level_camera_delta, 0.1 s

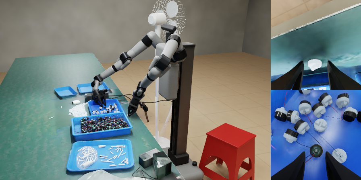R -250 815 1875, 48 78 -40, -66 2 -75, 31. L -42 821 1734, -37 93 3, -10 -1 -100, 37. Camera 836, 0 34 94, 100 0 0

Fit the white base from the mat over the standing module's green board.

R501504497500500501501 L500500500500500500501
